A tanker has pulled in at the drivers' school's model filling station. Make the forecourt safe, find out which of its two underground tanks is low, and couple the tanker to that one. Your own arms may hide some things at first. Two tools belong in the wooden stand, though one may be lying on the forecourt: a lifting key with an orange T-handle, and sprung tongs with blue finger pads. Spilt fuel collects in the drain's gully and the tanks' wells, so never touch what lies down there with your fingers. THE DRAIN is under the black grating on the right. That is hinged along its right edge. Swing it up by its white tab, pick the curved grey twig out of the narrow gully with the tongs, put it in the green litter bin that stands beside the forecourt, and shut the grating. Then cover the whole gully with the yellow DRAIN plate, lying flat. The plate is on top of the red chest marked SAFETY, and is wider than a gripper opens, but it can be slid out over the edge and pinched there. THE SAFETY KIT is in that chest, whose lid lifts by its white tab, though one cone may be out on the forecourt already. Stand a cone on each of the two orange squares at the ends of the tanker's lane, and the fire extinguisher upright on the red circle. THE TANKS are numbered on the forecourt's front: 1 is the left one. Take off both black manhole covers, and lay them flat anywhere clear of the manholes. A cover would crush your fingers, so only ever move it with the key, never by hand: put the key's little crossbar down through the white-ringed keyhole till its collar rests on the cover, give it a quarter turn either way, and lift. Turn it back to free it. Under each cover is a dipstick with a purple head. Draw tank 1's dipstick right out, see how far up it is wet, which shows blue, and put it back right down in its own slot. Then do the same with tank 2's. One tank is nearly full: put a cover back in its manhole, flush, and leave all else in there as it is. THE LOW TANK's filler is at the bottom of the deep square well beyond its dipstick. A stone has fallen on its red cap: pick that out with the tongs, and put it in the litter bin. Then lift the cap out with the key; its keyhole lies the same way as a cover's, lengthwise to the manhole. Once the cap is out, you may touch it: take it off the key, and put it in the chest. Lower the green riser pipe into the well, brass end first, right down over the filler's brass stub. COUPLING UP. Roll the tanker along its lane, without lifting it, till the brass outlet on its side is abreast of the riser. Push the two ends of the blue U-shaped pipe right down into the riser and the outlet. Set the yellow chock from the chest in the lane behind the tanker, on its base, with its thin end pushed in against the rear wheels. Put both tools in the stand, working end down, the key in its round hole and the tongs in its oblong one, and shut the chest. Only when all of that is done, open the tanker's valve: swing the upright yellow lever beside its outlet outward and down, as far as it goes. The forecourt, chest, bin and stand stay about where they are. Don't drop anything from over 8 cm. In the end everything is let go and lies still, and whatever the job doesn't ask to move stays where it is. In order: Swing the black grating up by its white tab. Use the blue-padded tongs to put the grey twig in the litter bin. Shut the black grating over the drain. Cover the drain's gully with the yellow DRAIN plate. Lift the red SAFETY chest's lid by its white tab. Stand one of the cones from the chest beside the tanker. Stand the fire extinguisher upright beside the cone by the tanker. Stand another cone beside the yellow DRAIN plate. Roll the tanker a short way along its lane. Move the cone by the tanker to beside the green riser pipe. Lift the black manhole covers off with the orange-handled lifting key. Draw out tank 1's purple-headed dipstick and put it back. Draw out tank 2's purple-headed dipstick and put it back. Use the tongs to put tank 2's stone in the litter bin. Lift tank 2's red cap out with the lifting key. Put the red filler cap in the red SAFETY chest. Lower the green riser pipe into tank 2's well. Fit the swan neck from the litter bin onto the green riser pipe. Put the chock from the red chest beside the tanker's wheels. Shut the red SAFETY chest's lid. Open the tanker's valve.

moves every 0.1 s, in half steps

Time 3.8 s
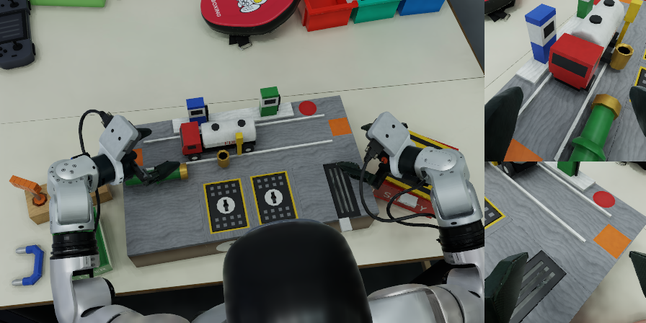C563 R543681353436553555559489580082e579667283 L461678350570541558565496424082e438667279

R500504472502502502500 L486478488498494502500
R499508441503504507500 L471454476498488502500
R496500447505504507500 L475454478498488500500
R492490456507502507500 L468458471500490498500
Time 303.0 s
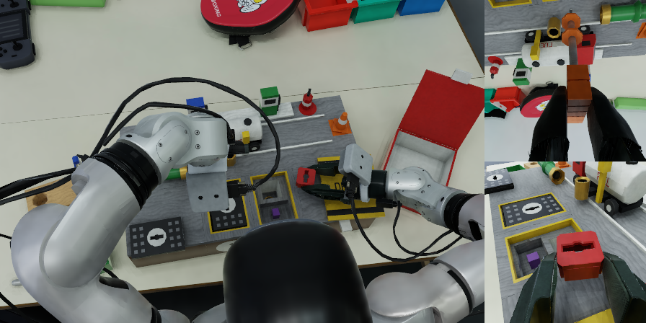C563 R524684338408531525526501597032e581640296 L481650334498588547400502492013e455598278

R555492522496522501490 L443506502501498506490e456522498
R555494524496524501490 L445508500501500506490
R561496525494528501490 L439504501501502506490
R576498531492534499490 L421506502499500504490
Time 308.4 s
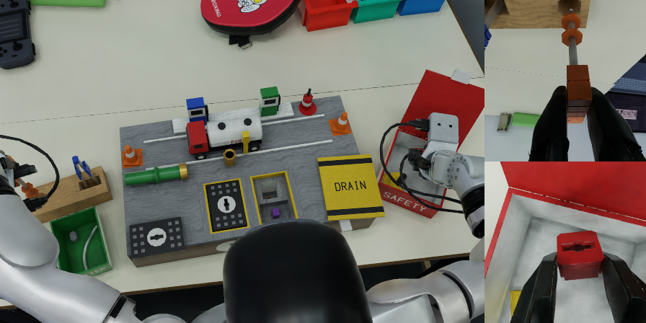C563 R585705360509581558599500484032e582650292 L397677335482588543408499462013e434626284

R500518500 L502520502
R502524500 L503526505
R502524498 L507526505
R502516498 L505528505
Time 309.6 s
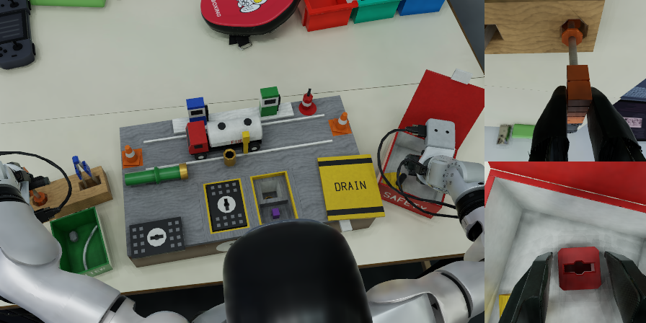C563 R585709359510581558599499483041e582652293 L398689335482589542407499463013e433631285

L500516500
L500506502
hold
hold
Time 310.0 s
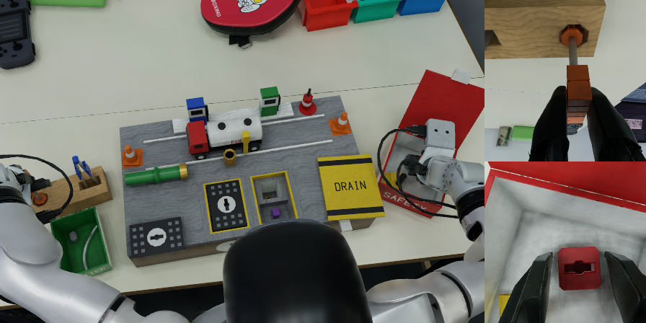C563 R585709359510581558599499483041e582652293 L398690335482589543407499463013e433632285

hold
hold
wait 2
R499488494 L500500500500500500518
R496476485 L500500500500500500518
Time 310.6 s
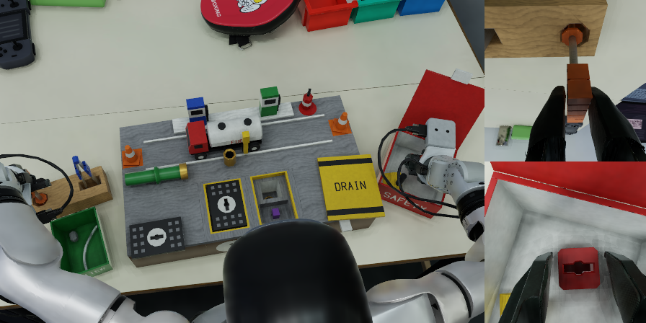C563 R586708359511580559599499484041e582651292 L398690335482589543407499463022e433632285

R493468479 L500500500500500500514
R487468478
R487466482501484504500
R484466484501470504500
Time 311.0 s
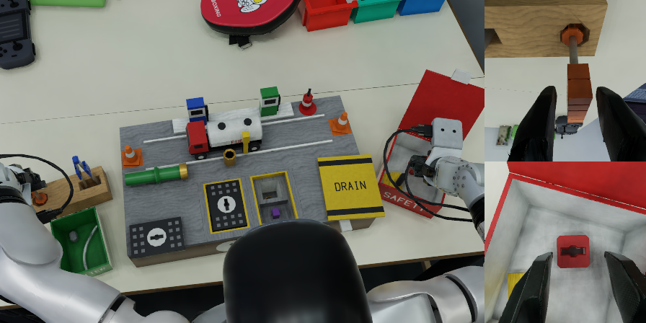C563 R585702356508580559599499488041e585646288 L398690335482589543407499463029e433631284

R488466484502462502500e511476477 L503486492
R488472484502460498500e509480477 L506474485
R490472482504460499500 L511466479
R488468484506458499500 L512470475
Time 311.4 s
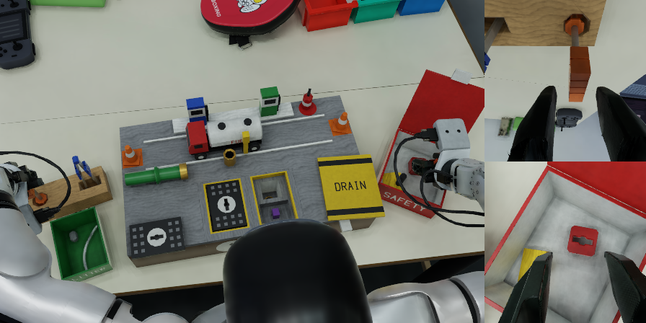C563 R583697352492580560599501512041e586641284 L399684334482587545408501462029e432628280

R488474482504458499500 L523460479501516504500
R485478480504460499500 L540450488507530507500
R494486487505472497500 L534466491505526507500
R490490484504472499484 L539472494506530511500
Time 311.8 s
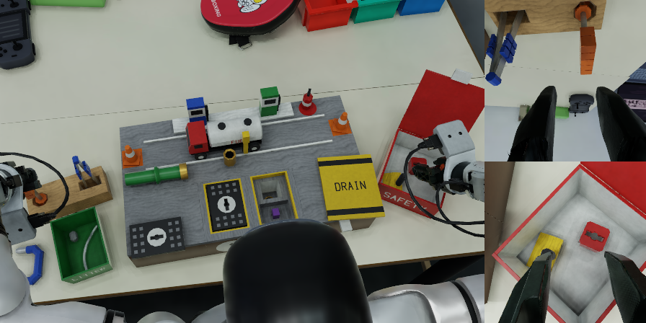C563 R580693349479578559595501533038e587636282 L404676332486584552404501473029e430623271

R489490480504468499484 L549466499510534512500
R488496470503462496491 L562460507516542515506
R484500471504458499500 L567468512514546516506
R489514478504458499500 L565476512513546518500
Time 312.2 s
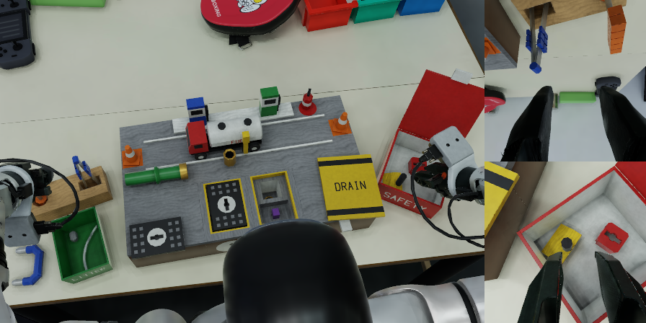C563 R577692345465577554585501553026e587634280 L413670332493579561400497493035e429624263

R496522483504460499500 L562480515513546520500
R505522491501476496500 L558488517511546520500
R509512493501488494500 L556492518511546520500
R509506495 L552496518509546522500
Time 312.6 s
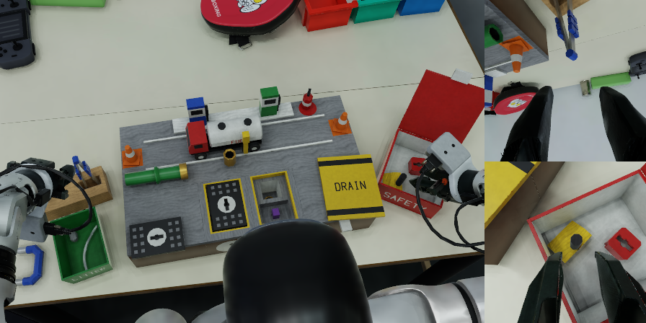C563 R576694344458575550576500565026e587637280 L422668334503574567402487518035e429625260

R507506495 L549504513507546521500
R507506497 L543510512501546522500
R509506495 L541510512499546522500
R507506497 L537512511495546521500
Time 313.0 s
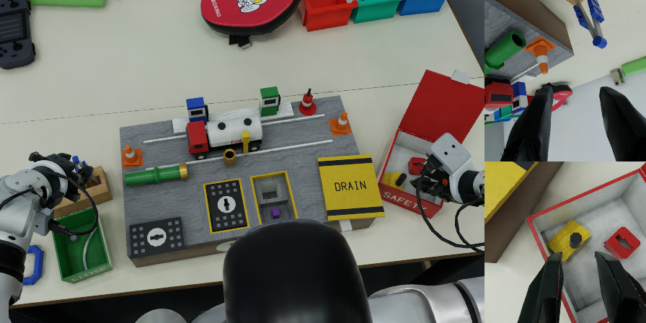C563 R576695343458576550576499565026e587637280 L429670336512574566412477542035e429624262

R505504497 L533514509493544519500
L529516510491544519500
L523518507487542518500
L520526503482540515500
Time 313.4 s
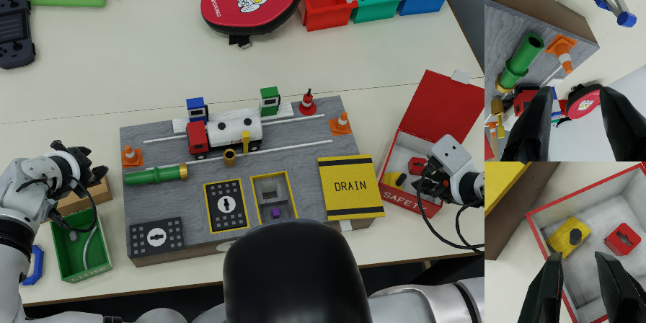C563 R577695343459576550576499565026e587637280 L435672338521580557429473565035e431620268

L518526501480540515500
L519522505480540511500
L518522505480540511500
L519520507480540509500
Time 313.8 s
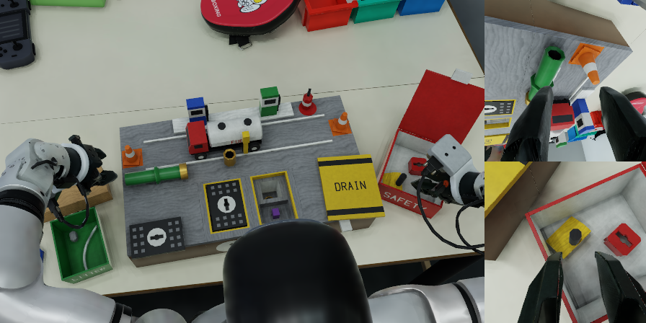C563 R577695343459576550576499565026e587637280 L438677338528588539448479583035e435618278

L517516507481538507500
L509508505487526504500
L507506507490522502500
L509506505490524502500
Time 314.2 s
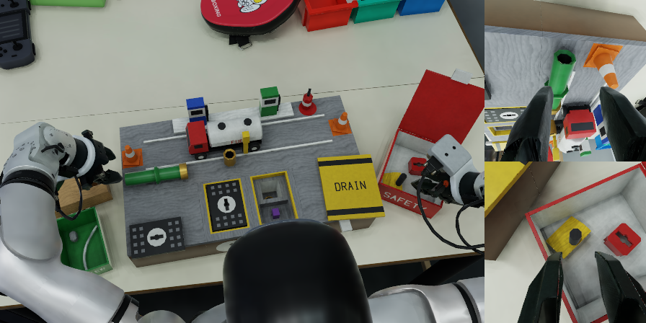C563 R577695343459576550576499565026e587637280 L440680338531592525463487592035e437620285

L511510506487524504500
L507508505488522502500
L505508505488522500500
L507508507490522499500
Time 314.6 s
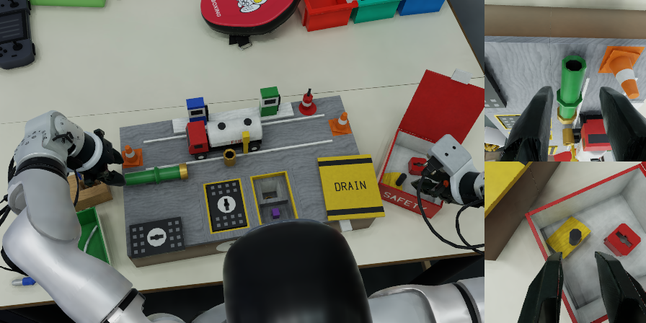C563 R577695343459576550576499565026e587637280 L442684338533594511477497597035e440625291

L507502507494518499500
L503498507498510500500
L499494506
L499494504
